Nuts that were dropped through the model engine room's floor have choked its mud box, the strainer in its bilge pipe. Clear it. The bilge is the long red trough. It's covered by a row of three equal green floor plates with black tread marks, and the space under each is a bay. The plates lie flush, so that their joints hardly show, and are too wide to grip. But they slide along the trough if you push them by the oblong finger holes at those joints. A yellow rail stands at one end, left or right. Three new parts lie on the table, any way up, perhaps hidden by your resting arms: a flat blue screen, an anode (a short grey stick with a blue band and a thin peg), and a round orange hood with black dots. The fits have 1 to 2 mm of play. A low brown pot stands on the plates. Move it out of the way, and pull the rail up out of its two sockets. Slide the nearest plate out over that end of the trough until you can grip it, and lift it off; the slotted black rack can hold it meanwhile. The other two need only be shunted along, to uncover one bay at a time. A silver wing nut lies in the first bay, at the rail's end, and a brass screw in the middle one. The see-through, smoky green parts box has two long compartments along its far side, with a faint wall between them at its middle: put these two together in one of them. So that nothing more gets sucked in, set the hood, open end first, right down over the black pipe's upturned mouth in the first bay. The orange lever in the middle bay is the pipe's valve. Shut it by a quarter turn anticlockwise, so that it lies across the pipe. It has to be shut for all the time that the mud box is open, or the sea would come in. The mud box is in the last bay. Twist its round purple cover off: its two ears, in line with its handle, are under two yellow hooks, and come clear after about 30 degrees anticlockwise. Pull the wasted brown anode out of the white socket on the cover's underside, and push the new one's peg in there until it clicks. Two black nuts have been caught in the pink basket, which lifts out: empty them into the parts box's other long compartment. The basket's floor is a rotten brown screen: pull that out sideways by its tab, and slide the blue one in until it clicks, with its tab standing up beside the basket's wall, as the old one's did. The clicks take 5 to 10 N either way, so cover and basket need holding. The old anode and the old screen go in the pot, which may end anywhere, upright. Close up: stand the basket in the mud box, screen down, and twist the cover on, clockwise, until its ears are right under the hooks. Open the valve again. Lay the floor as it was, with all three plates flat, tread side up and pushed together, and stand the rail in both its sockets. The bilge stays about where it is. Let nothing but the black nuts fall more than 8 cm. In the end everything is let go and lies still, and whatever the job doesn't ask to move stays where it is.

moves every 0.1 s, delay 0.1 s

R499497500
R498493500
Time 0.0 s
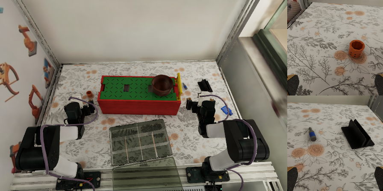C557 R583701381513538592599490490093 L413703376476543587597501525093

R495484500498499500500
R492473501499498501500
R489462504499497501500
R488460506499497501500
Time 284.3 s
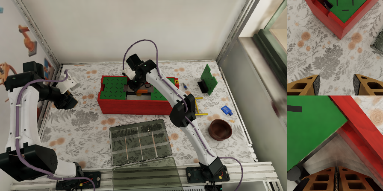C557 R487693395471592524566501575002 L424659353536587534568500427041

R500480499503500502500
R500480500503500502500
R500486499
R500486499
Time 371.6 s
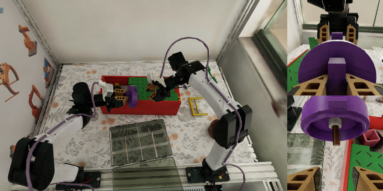C557 R505657359417554486483499599039 L485653355598500520520498402018

R496500497
R496500498
R496500497
R496500497
R496500498
R496500498
R496500497
R493500497498498502500
R491500497498498502500
R485500497497498503500
R481500497497498503500
R477501498497499503500
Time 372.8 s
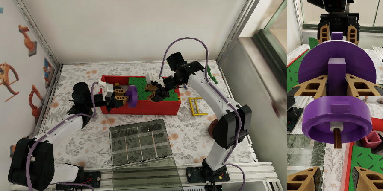C557 R503657358417554485482499598039 L485653355598500520520498402018

R477502499497499503500
R479503500497500503500
R484505501497500502500
R486506501497500501500
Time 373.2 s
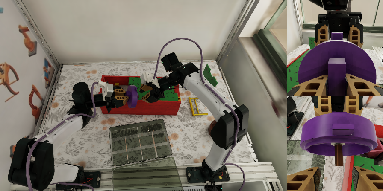C557 R497656357416552484481499598039 L485653355598500520520498402018

R487508500497500501500
R487509499497500500500
R489508499
R490509500497500500500
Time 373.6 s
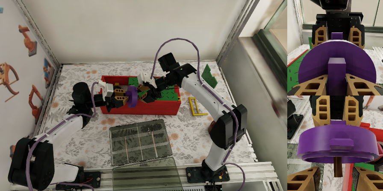C557 R494655357415551484480499598039 L485653355598500520520498402018

R491510501497500499500
R492511501497500499500
R494511501
R496509501
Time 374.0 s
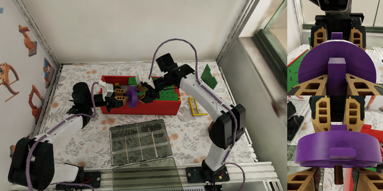C557 R492656357415550483480500598039 L485653355598500520520498402018

R497508501
R497508501
R497509501
R497508501
R497508501
R497509501
R497509501
R497509501
R497509501
R497509501
R497508500
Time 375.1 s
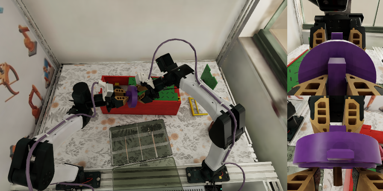C557 R492656357415550483480500598039 L485653355598500520520498402018

R498506500
R499503500
hold
hold
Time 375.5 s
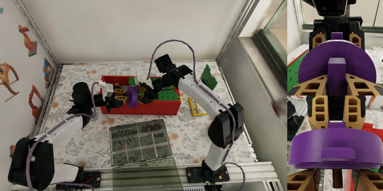C557 R491658357415550482480501598039 L485653355598500520520498402018

R500501500500501500461
R500501500500501500461
R500501500500500500484
R501499499500500499490
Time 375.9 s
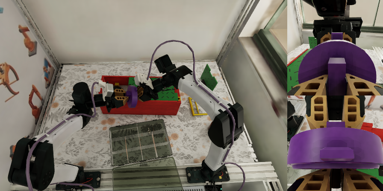C557 R491658357415550482481502598011 L485653355598501520520497402018

R501499499501500499490
R501499499501500499490
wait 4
R504503501500501498490 L499497501502499499490
R507506503499503496490 L497496502
R510509504498504495490 L496494503503498499490
R513512506498505493490 L495493503504498499490
R515514507497506492490 L495492504505497499490
R516516507497506491490 L494490504505497499490
R518518508497507490490 L493489505506497499490
R520520508496508489490 L492488505506497498490
R520520508496508489490 L492488505506497498490
R522522509496508488490 L491487505507496498490
R524524510496509487490 L491486506508496498490
R526526511495510486490 L490485506508496498490
R528528511495511485490 L489484506508495498490
R528528511495510485490 L489484506508495498490
R527528511495510485490 L489485506508495498490
R527527511495510485490 L490485506508496498490
R525526509494509486490 L492484504509497498490
R519523502494506488490 L497485500508499498490
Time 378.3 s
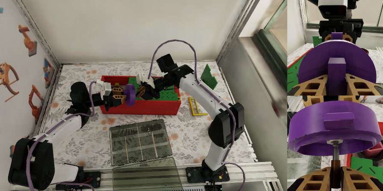C557 R495661360418556488487502599011 L482652357597500524524499403018

R511514499495503494490 L499491500505499499490
R508510499496502496490 L499497501
R507508499496502498490
R507506499496501498490
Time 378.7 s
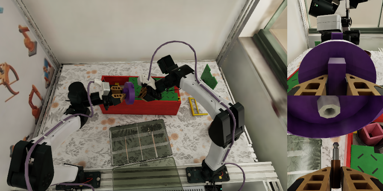C557 R497664361421561489490505599011 L482649356597498524524504403018

R506506499496501499490
R506504499497501499490
R505504500497501499490
R505504500497501499490
R505504500497501499490
R506504500497501499490
R505504500497501499490
R505504500497501499490
R505503500
R505503500
R505503501
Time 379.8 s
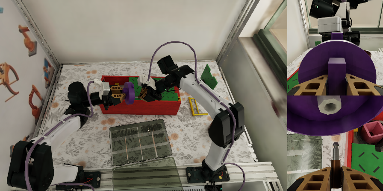C557 R497665360422561489490506599011 L482649356597498524524504403018

R504503501
R504503501
R504503501
R504503501
R504503501
R504503501
R503502500
R502501500
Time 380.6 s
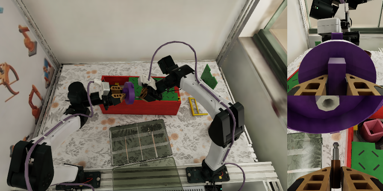C557 R498665361422562489491507599011 L482649356597498524524504403018

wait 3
R504501500
R507502500
R518503498501502498490
R529505495502504495490
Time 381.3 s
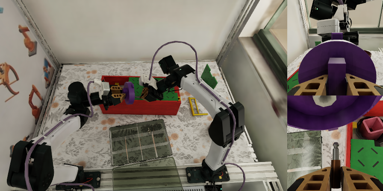C557 R499666361423562489492508599011 L482649356597498524524504403018

R539503491504506492490
R545494487507507490490
R539487487509506491490
R539488486509506490490
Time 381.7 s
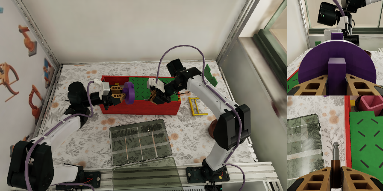C557 R511671361428569494501510600011 L482649356597498524524504403018

R541495485507507488490
R545499485506508486490
R547499485505508485490
R548498485505507484490
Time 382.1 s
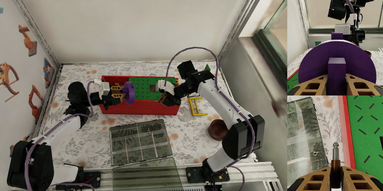C557 R524671358436577503510504599011 L482649356597498524524504403018

R543499485504506485490
R544501483503506485490
R545502482502505484490
R547503482502506484490
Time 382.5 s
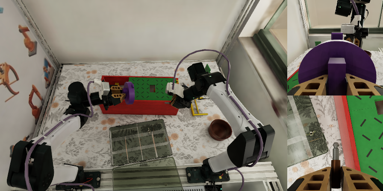C557 R539672355450586510520500598011 L482649356597498524524504403018

R548504482502505484490
R548507480501505483490
R544506482500504484490
R543508482499503484490
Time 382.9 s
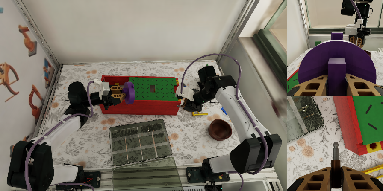C557 R553675352464592513527497596011 L482649356597498524524504403018

R544509482498503485490
R546511481498504484490
R534506484499502487490
R533506484499501487490
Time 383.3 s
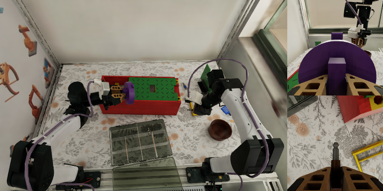C557 R565679350475596512532497595011 L482649356597498524524504403018

R536506484498501487490
R541508482497502486490
R543509481495502486490
R544510481494501485490
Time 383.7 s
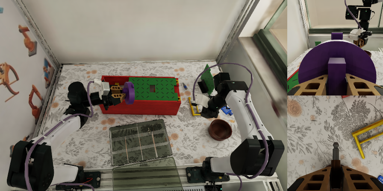C557 R576683348486599510536496593011 L482649356597498524524504403018

R545510480493501485490
R532507483495500488490
R533510484493500488490
R535512484492500488490
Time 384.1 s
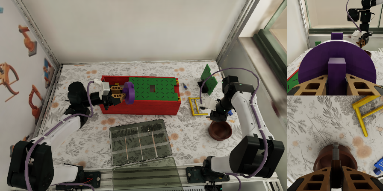C557 R588686344497600505540496592011 L482649356597498524524504403018

R540514485492501488490
R540520486491500488490
R539524490492499488490
R533521493495499489490
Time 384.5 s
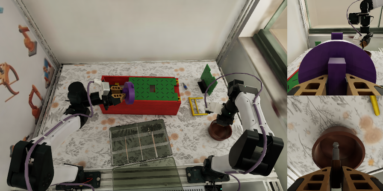C557 R598691340505600495543502590011 L482649356597498524524504403018

R526522497497498490490
R519521500499498492490
R515522501500498493490
R512514502500498494490
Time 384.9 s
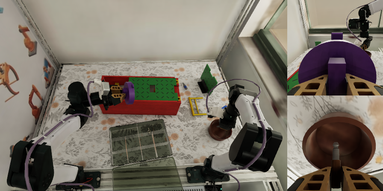C557 R604700337510599490544505590011 L482649356597498524524504403018

R510511503501498495490
R508510504502498495490
R507512502501498496490
R506511501501499496490
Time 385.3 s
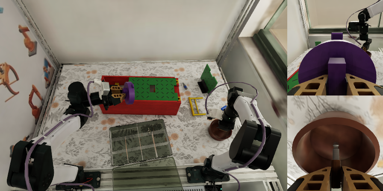C557 R605704338512599490543504590011 L482649356597498524524504403018

R507509502501499496490
R506507501501499496490
R506507501500499496490
R506508500500499496490
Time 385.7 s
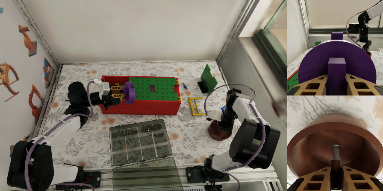C557 R605707338512599491543503590011 L482649356597498524524504403018

R506506500500499496490
R505503500500499496490
R505501500500499496490
R505500500500499497490
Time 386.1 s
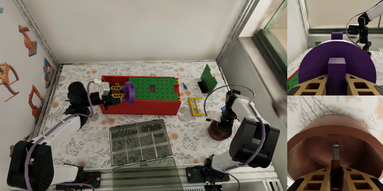C557 R606708338512599491543503590011 L482649356597498524524504403018

R505500500500499497490
R505500499500499497490
R505500499500499497490
R504500499500499497490
R504500499500499497490
R504500499500499497490
R504500499500499497490
R504500499500499497490
R504499499500499497490
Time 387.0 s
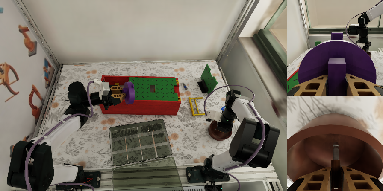C557 R606709338513599491543503590011 L482649356597498524524504403018

R503499500
R502498500
R501498500
hold
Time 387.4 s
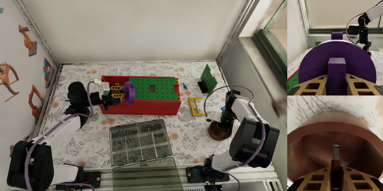C557 R607709338514599491543502590011 L482649356597498524524504403018

hold
hold
hold
hold
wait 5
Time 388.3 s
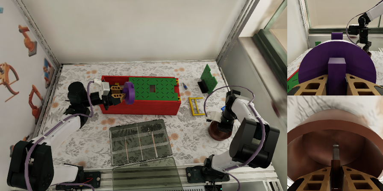C557 R607708338515598491543502590011 L482649356597498524524504403018

hold
R500500500500500500514
R500500500500500500514
R500500500500500500511
